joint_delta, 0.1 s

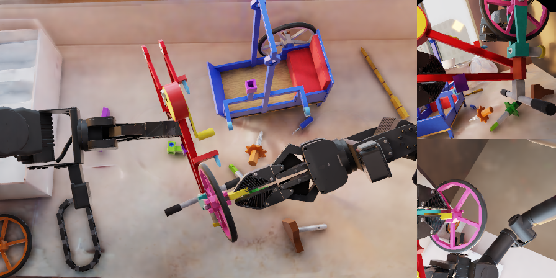R joints -60 -52 97 -89 -42 -46 50, 307 -6 229, -34 93 -17, 86 37 34, 9. L joints -39 47 -48 -74 -86 -53 43, 437 103 158, 13 -98 -17, 25 20 -95, 12. Camera 159 0 909, 32 6 -94, 2 -100 -6

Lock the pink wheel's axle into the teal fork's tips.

R528507471535611412412491 L500500500500500500500488
